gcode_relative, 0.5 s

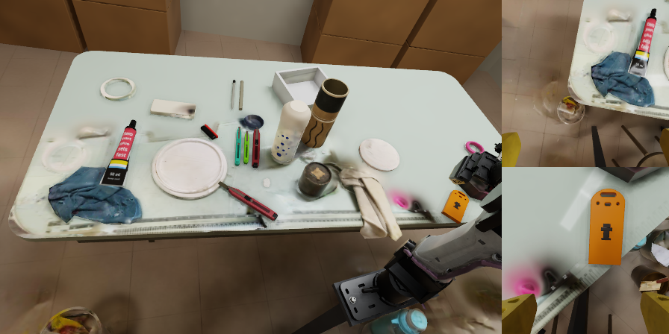R 123 -552 120, 20 -25 -95, -80 -60 -2, 71. L 277 346 323, 50 2 -86, 1 -100 -1, 94. Camera -54 94 609, 54 -28 -79, -29 -95 13

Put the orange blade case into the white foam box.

T1 G91 G1 X-1.4 Y-13.3 Z-28.7 A0.2 B0.3 C-0.9 S70.4
